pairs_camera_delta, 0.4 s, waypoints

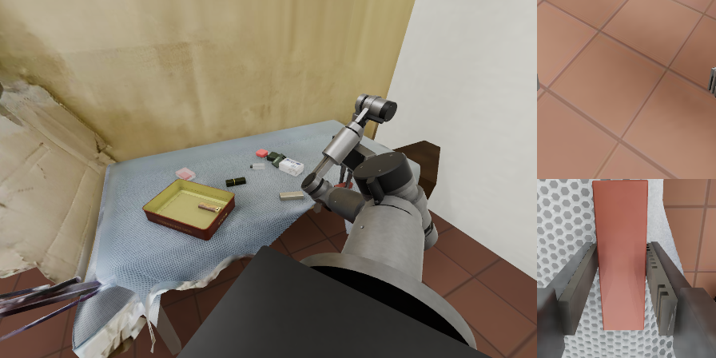R 279 24 861, 1 79 61, 42 55 -72, 25. L -641 696 337, -63 35 69, 50 -49 71, 92. Base. Head -59 35. Camera 536, 0 -81 -58

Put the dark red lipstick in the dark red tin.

R: position x=-2 y=-1 z=-1 rotation rx=-0.4 ry=-0.1 rz=-0.1 grip=-25 | L: position x=+0 y=+0 z=+0 rotation rx=+0.0 ry=+0.0 rz=-0.1 | base forward=+0 left=+0 turn_left=+0.0 | head pan=+0.1 tilt=+0.0
